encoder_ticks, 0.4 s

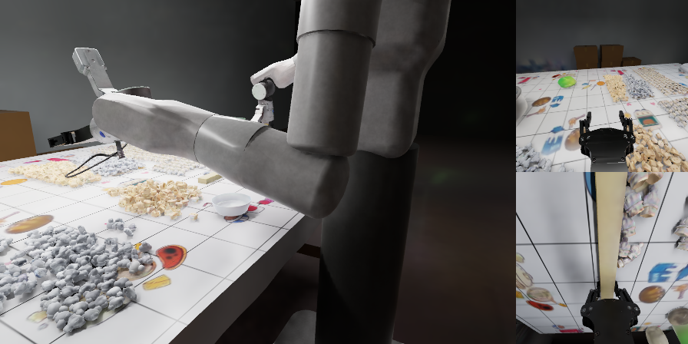R joints 72 49 -104 -50 1 4 60, 449 -521 19, -1 -19 -98, 100 -3 0, 32. L joints -1 12 0 -101 -11 27 -5, 571 219 166, 95 -16 -25, -16 -99 2, 70. Camera -96 645 278, 44 -86 -26, -89 -46 0
2864,2610,861,1480,2055,2091,2735,32,2036,2179,2049,900,1919,2355,1988,70

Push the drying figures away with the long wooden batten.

2863,2587,864,1520,2059,2073,2739,0,2036,2179,2049,900,1919,2355,1988,70
